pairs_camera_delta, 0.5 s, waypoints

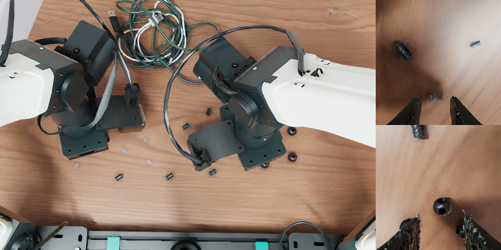R 98 35 672, 1 33 94, -38 -87 31, 36. L -163 20 687, 0 33 94, 28 91 -32, 27. Camera 685, -1 -32 -95

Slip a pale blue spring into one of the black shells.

R: position x=+2 y=+2 z=+1 rotation rx=+0.0 ry=+0.2 rz=-0.7 grip=-1 | L: grip=-1
